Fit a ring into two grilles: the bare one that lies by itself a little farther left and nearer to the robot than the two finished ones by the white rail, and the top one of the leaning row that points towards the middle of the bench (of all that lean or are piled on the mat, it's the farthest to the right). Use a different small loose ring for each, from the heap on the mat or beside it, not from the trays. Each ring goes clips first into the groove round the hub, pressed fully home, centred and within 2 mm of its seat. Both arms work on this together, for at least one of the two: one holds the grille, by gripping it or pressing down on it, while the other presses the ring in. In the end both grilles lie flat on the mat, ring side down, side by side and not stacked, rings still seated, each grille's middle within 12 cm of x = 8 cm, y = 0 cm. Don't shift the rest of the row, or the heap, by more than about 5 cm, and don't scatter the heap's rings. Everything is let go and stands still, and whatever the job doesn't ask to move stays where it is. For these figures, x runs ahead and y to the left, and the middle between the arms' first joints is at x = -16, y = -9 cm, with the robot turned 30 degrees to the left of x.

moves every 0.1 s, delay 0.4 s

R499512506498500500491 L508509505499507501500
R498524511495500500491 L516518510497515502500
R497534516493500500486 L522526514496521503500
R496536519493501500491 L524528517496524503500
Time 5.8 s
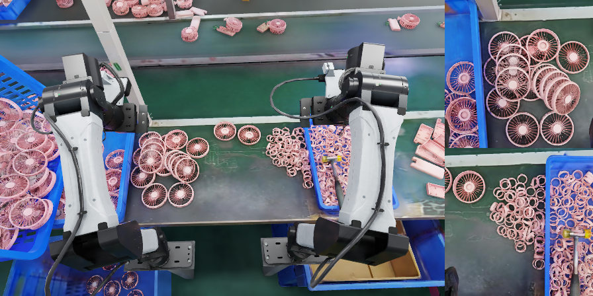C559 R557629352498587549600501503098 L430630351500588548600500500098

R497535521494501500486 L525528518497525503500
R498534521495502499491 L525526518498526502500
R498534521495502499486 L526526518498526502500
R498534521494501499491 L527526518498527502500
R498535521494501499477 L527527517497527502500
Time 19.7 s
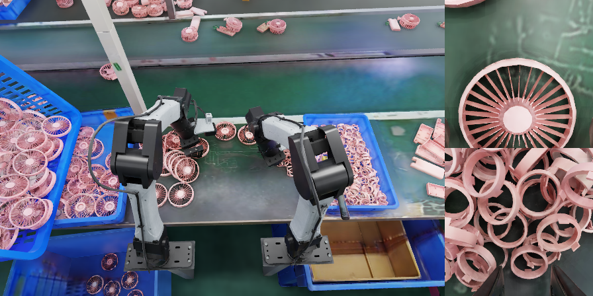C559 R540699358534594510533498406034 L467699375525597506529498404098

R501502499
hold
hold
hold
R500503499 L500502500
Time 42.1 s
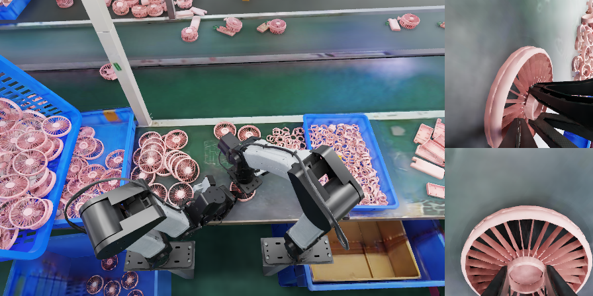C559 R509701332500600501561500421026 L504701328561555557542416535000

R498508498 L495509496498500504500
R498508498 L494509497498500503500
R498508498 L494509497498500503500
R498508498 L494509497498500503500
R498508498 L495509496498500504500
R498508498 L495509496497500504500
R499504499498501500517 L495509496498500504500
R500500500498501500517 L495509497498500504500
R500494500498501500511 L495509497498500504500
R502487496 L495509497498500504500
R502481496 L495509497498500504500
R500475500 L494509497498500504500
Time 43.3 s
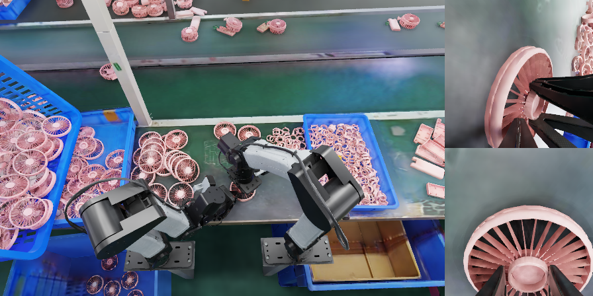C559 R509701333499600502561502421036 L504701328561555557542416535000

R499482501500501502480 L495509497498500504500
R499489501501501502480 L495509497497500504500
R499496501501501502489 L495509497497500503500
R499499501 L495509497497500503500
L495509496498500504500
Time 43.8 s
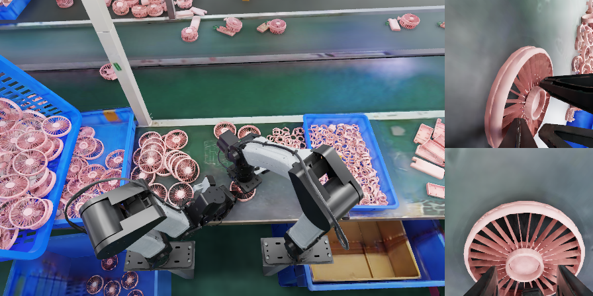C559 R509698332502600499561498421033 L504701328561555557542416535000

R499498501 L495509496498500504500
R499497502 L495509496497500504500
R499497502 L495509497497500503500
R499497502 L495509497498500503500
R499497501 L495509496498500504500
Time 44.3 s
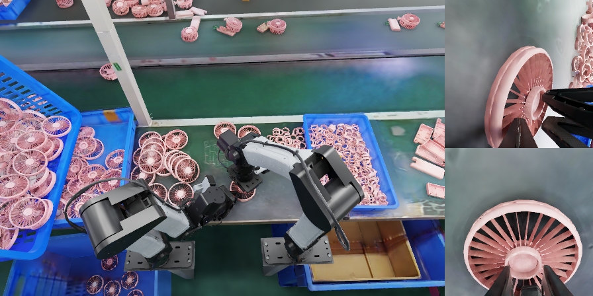C559 R510698332502600498561498421023 L504701328561555557542416535000

R499497501 L495509496497500504500
R499497501 L495509497497500504500
R499496502 L495509497497500504500
R499496502 L495509496497500504500
R498497501 L495509496497500504500
R498496501 L495509496497500504500
R498496501 L495509497497500504500
R499496501 L495509497497500504500
R498496501 L495509496497500504500
R498496501 L495509496497500504500
R499496501 L495509496497500504500
R499496502 L495509497497500504500
R499497501 L495509496497500504500
R498496501 L495509496497500504500
R498496501 L495509496497500504500
R498496501 L495509497497500504500
R499496501 L495509497497500504500
R499496501 L495509496497500504500
R498497501 L495509496497500504500
R498497501 L495509496497500504500
R498496501 L495509497497500504500
R498496501 L495509496497500504500
R498497501 L495509496497500504500
R498497501 L495509496497500504500
R498496501 L495509497497500504500
R498497501 L495509497497500504500
R499497501 L495509496497500504500
R498496501 L495509496497500504500
R498497501 L495509496497500504500
R498497501 L495509497497500504500
R498497501 L495509496497500504500
R498497501 L495509496497500504500
R498496501 L495509496497500504500
R499497501 L495509497497500504500
R498497501 L495509497497500504500
R498497501 L495509496497500504500
R498497501 L495509496497500504500
R499497501 L495509496497500504500
R498497501 L495509497497500504500
R498497501 L495509496497500504500
R498497501 L495509496497500504500
R498497501 L495509496497500504500
R498496501 L495509497497500504500
R498497501 L495509497497500504500
R498497501 L495509496497500504500
R498497501 L495509496497500504500
R498497501 L495509496497500504500
R498497500 L495509497497500504500
R498497501 L495509496497500504500
R498497501 L495509496497500504500
R498497501 L495509496497500504500
R498497501 L495509497497500504500
R498497500 L495509497497500504500
R498498501 L495509496497500504500
R499498501 L495509496497500504500
L495509496497500504500
L495509497497500504500
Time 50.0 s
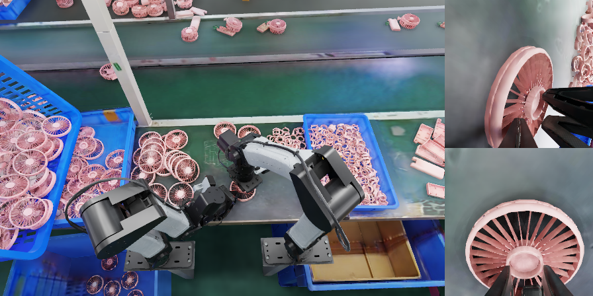C559 R509698332501600499560499420023 L504701328561555557542416535000

L495509496497500504500
L495509496497500504500
L495509496497500504500
L495509497497500504500
L495509497497500504500
L495509496497500504500
L495509496497500504500
R500501501 L495509496497500504500
R501503501 L495509496497500504500
R500506501 L495509496497500504500
R500509501 L495509497497500504500
R500511499 L495509497497500504500
R502514497 L495509496497500504500
R503513496 L495509496497500504500
R502511497 L495509496497500504500
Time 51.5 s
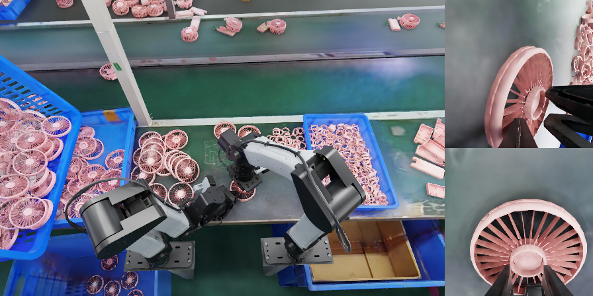C559 R509698333499600500560500420023 L504701328561555557542416535000

R502509497 L495509497497500504500
R502509497 L495509496497500504500
R503509496497499498500 L495509496497500504500
R503509496497499498500 L495509496497500504500
R503509496497499498500 L495509497497500504500
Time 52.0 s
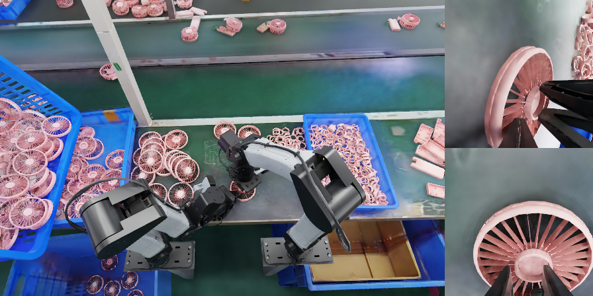C559 R508699334498600502560502420023 L504701328561555557542416535000

R503509496497499498500 L495509497497500504500
R503509496497499498500 L495509496497500504500
R503508496 L495509496497500504500
R502506496 L495509496497500504500
R502504496 L495509496497500504500
R502503497 L495509496497500504500
R502503497 L495509497497500504500
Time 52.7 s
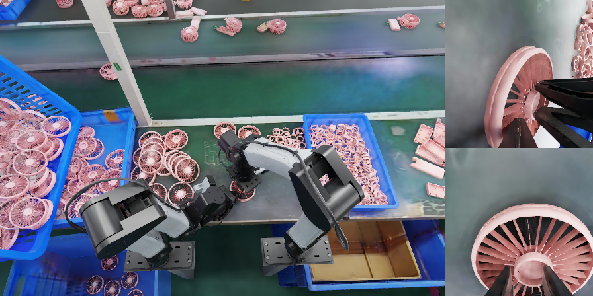C559 R509700333499600501560501420023 L504701328561555557542416535000

R502503496 L495509497497500504500
R502503496 L495509497497500504500
R502503496 L495509496497500504500
R502503496 L495509496497500504500
R502503496 L495509496497500504500
R502503496 L495509496497500504500
R502503497 L495509496497500504500
R502503497 L495509496497500504500
R501499499 L495509497497500504500
R499494501 L495509497497500504500
R497490503 L495509497497500504500
R496486505 L495509496497500504500
R497479504 L495509496497500504500
R499473503 L495509496497500504500
R500482500502500501520 L495509496497500504500
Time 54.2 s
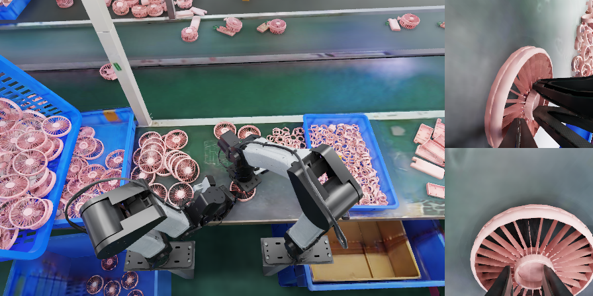C559 R509701334499600500560500420023 L504701328561555557542416535000

R501489498503500502520 L495509496497500504500
R500492499504500502511 L495509497497500504500
R500496501504500502500 L495509497497500504500
R497497505505500503500 L495509496497500504500
R496495507505500503500 L495509496497500504500
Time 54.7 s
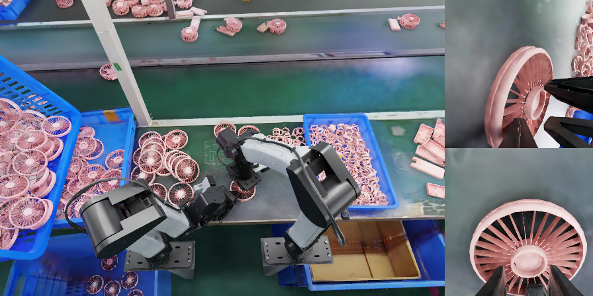C559 R509698333502600496560496420036 L504701328561555557542416535000

R495496508505500503500 L495509496497500504500
R495497508505500503500 L495509497497500504500
R495497508505500503500 L495509496497500504500
R495499508505500503500 L495509496497500504500
R495502508505500503500 L495509496497500504500
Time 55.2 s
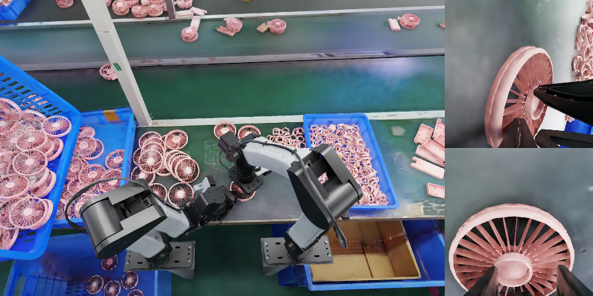C559 R511700331503600495560495420042 L504701328561555557542416535000

R495502508505500503500 L495509497497500504500
R495501508504500503500 L495509497497500504500
R495501508504500502500 L495509496497500504500
R495501507503500502500 L495509496497500504500
R495501507503500502500 L495509496497500504500
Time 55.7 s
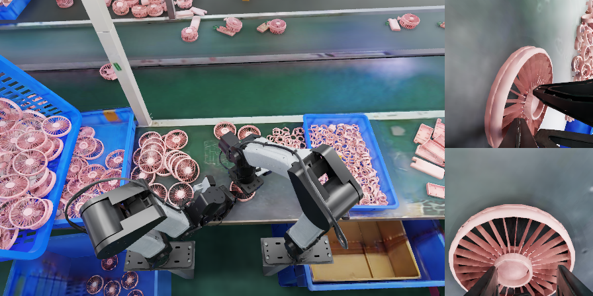C559 R511700331502600496560496420042 L504701328561555557542416535000

R495501507503500502500 L495509497497500504500
R495501507504500502500 L495509496497500504500
R495501508504500502500 L495509496497500504500
R495498508504500502500 L495509496497500504500
R495495508503500502500 L495509497497500504500
R495496509504500502500 L495509497497500504500
R494496510504500502500 L495509496497500504500
R493496510504500502500 L495509496497500504500
R494496510504500502500 L495509496497500504500
R494496510504500503500 L495509497497500504500
R494496510504500502500 L495509496497500504500
R493496510504500502500 L495509496497500504500
R493496510504500503500 L495509496497500504500
R494496510504500503500 L495509497497500504500
R494496510504500503500 L495509497497500504500
R493489510504500502500 L495509496497500504500
R492481511504500502500 L495509496497500504500
R493484511504500502500 L495509496497500504500
R494488510504500503500 L495509497497500504500
R497493506503500502500 L495509496497500504500
R497496505503500502500 L495509496497500504500
R497498504503500502500 L495509496497500504500
R498500504503500502500 L495509497497500504500
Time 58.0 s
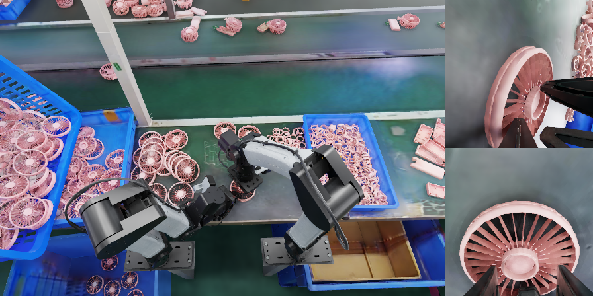C559 R510699332501600497560497420042 L504701328561555557542416535000

R497498505503500502500 L495509497497500504500
R496496506503500502500 L495509496497500504500
R495494507503500502500 L495509496497500504500
R495494507503500502500 L495509496497500504500
R495494507503500502500 L495509497497500504500
R495494507503500502500 L495509496497500504500
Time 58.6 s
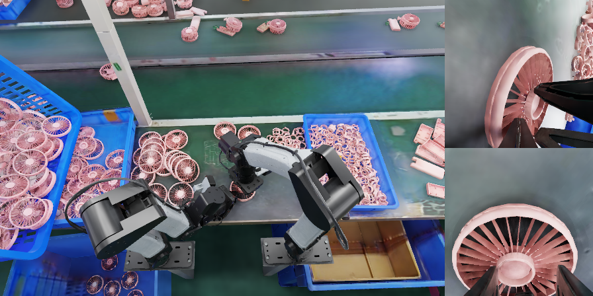C559 R510700331502600497560496420042 L504701328561555557542416535000

R495494507503500502500 L495509496497500504500
R496494507503500502500 L495509496497500504500
R496495507503500502500 L495509497497500504500
R496495506503500502500 L495509497497500504500
R497495505503500502500 L495509496497500504500
R497495504 L495509496497500504500
R497495504 L495509496497500504500
R498495503 L495509496497500504500
R498495503 L495509496497500504500
R498495503 L495509497497500504500
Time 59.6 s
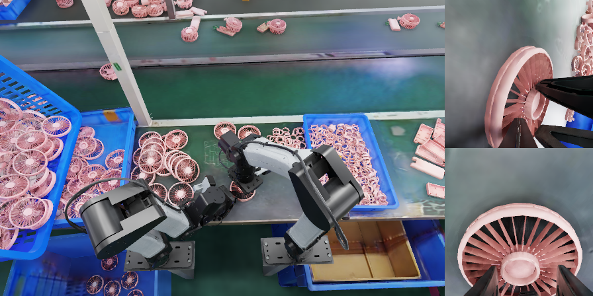C559 R510700332501600498561498420042 L504701328561555557542416535000

R498495503 L495509497497500504500
R498495503 L495509497497500504500
R498495503 L495509496497500504500
R498496503 L496509496497500504500
R498496503 L495509496497500504500
R499498502 L495509497497500504500
R499498501 L495509497497500504500
R499499501 L495509496497500504500
L496509496497500504500
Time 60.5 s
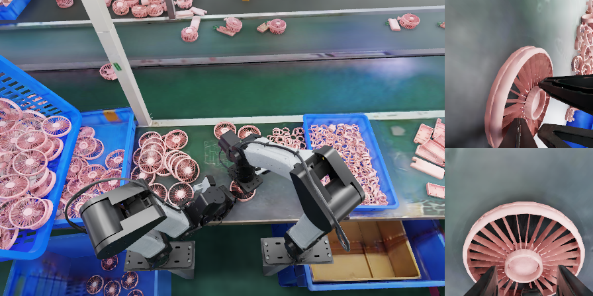C559 R509699332500600499561499420042 L504701328561555557542416535000

R499501501 L495509496497500504500
R500503501 L495509497497500504500
R500505501 L495509497497500504500
R500507500 L495509496497500504500
R501507498 L495509496497500504500
R502507497 L495509496497500504500
R503507496 L495509497497500504500
R504507495497500498500 L495509497497500504500
R504507495497500498500 L495509497497500504500
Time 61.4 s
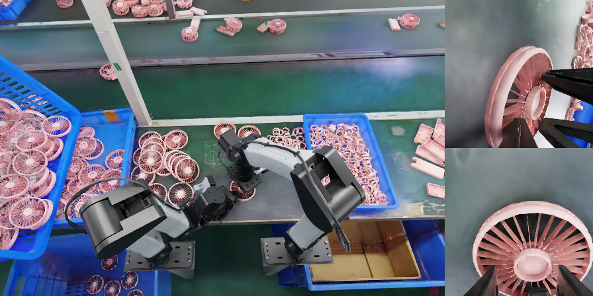C559 R508699334498600501561502420042 L504701328561555557542416535000

R504507495497500498500 L495509496497500504500
R504507494497500498500 L496509496497500504500
R504507494497500498500 L496509496497500504500
R504507494497500498500 L495509496497500504500
R504507494497500498500 L495509497497500504500
R504507494497500498500 L495509497497500504500
R504506495497500498500 L495509497497500504500
R503505496 L495509496497500504500
R502504497 L495509496497500504500
R502503498 L495509496497500504500
R502503498 L495509497497500504500
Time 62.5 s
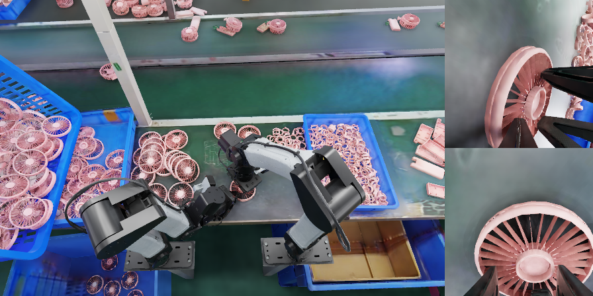C559 R509700333498600501561502420042 L504701328561555557542416535000

R502502498 L495509496497500504500
R502502498 L495509496497500504500
R502502498 L495509496497500504500
R502502498 L495509497497500504500
R502502498 L495509497497500504500
R502502498 L495509496497500504500
R501502498 L495509496497500504500
R501501498 L495509496497500504500
R501501498 L495509497497500504500
L495509496497500504500
L495509496497500504500
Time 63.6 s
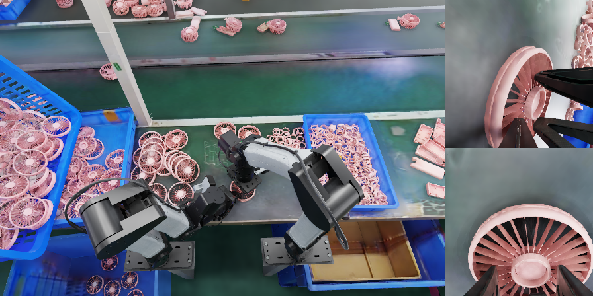C559 R509700333499600500561500420042 L504701328561555557542416535000

L495509496497500504500
L495509497497500504500
R501500499500500500479 L495509497497500504500
R501500499500500500479 L495509496497500504500
R500500500500500500489 L496509496497500504500
L495509496497500504500
R499499501501500500495 L495509497497500504500
R499499501501500500495 L495509497497500504500
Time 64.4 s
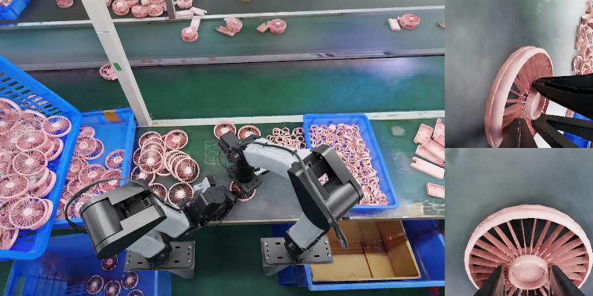C559 R509701333500600499561500420029 L504701328561555557542416535000

R499502501501500500506 L495509496497500504500
R500505501 L496509496497500504500
R500505501 L495509496497500504500
R500505501 L495509497497500504500
R499505501 L495509497497500504500
R499505501 L495509497497500504500
R499505501 L495509496497500504500
R500505501 L496509496497500504500
R500505501 L495509496497500504500
R500505501 L495509497497500504500
R499505501 L485501488497500504500
R499505501 L476494479497500504500
R500505501 L477494481498500503500
R500505501 L478488483
R500505501 L481478487500497498500
R500495501 L486470494502499494514
R500485500 L491468504502500491508
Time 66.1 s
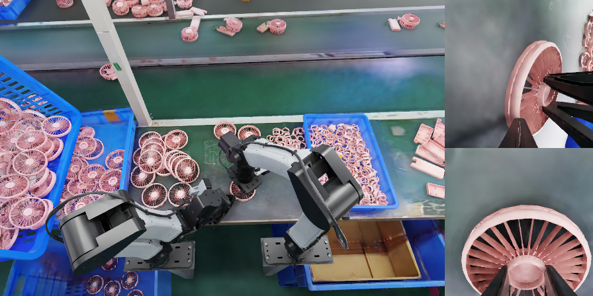C559 R509701332500600499561499420026 L497701321560559554547420537000

R500477502502500502500 L495478513500503493512
R500469503503499503500 L504475517500507491505
R497465510509497508500 L515461521504512485513
R495466515512496512500 L524450524508514481508
R495470518516494516500 L528441528512516478513
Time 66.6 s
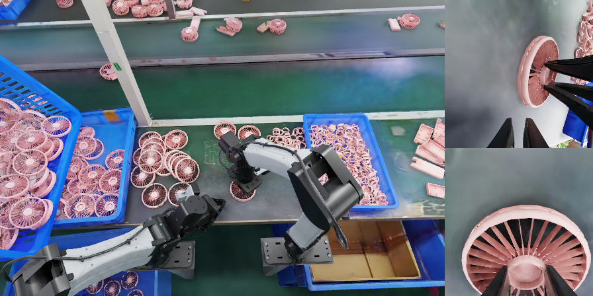C559 R510700332501600498561498421026 L489698319558561554546421540010

R495475519517492518500 L530435531515516476509
R494483515514493514500 L528439527517513478513
R492483518516492515500 L527438528518513479509
R489481522518491518500 L524439530518513479505
R491477525521491521500 L521436538518512479509
